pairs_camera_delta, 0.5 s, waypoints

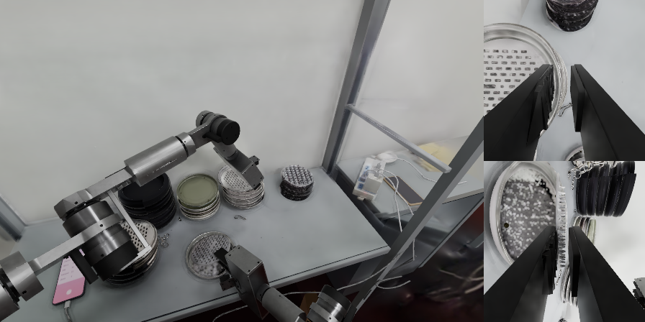R -55 260 625, -61 -15 78, -24 -90 -36, 10. L 37 69 739, 39 53 75, 58 49 -65, 16. Base. Camera 643, 0 -79 -62

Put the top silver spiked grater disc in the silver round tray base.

R: position x=+4 y=+14 z=+2 rotation rx=-11.9 ry=+6.7 rz=-8.4 grip=+17 | L: position x=+2 y=+6 z=+4 rotation rx=+0.0 ry=+0.0 rz=+0.1 grip=+1
